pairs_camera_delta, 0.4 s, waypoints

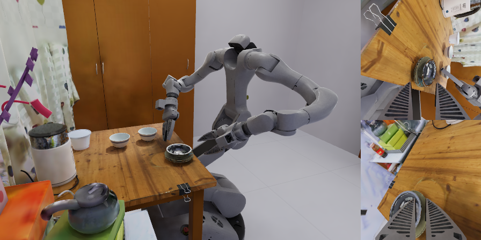R -72 97 1250, -9 90 -43, -65 27 71, 23. L 110 123 1089, -63 36 69, -45 -89 6, 58. Camera 614, 0 -94 -34

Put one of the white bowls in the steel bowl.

R: position x=-11 y=-24 z=+11 rotation rx=+1.7 ry=+4.7 rz=+8.1 grip=+1 | L: position x=+0 y=+0 z=+0 rotation rx=-0.1 ry=+0.0 rz=+0.0 grip=+2
